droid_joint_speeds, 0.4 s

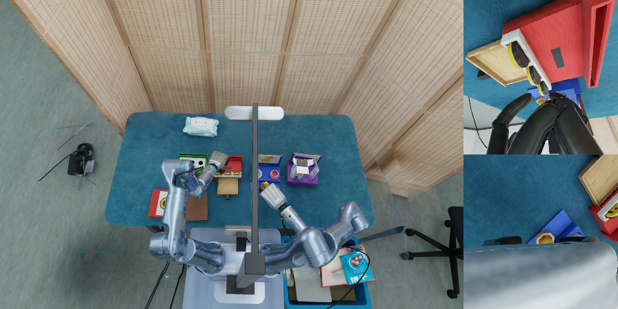R joints 30 -89 -7 -102 -89 77 -61, 306 -128 121, 29 23 -93, 61 70 36, 46, tips -10 93 121, -25 129 143, -25 80 84, -39 82 69, -57 80 62. L joints -93 -87 23 -94 13 61 11, 456 80 97, -13 -56 -82, 95 -32 7, 23, tips 25 94 112, 55 113 139, 46 80 85, 53 84 62, 67 80 48. Camera -134 30 1366, 47 1 -88, 3 -100 0

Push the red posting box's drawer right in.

[0.28, -0.22, 0.04, 0.18, 0.07, -0.24, -0.32, 0.56, 0.000, 0.000, 0.000, 0.000, 0.000, 0.000, 0.000, 0.000, 0.000, 0.000, 0.000, 0.000, 0.000, 0.000, 0.000, 0.05, 0.01, 0.14, 0.26, 0.54, -0.20, -0.03, 0.78, 0.000, 0.000, 0.000, 0.000, 0.000, 0.000, 0.000, 0.000, 0.000, 0.000, 0.000, 0.000, 0.000, 0.000, 0.000]
